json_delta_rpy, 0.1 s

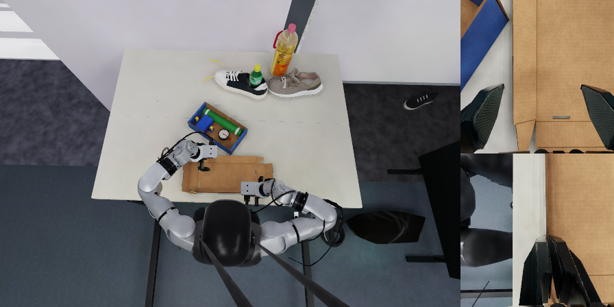R 175 -79 38, -1 50 -87, 100 5 2, 2. L 302 95 57, 2 -47 -88, -100 -4 0, 78. Camera 14 4 1000, 33 0 -95, 6 -100 2

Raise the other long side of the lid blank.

{"right": {"grip": 0.00}, "left": {"position": {"x": 0.0, "y": -0.1, "z": -0.5}, "grip": 0.96}}
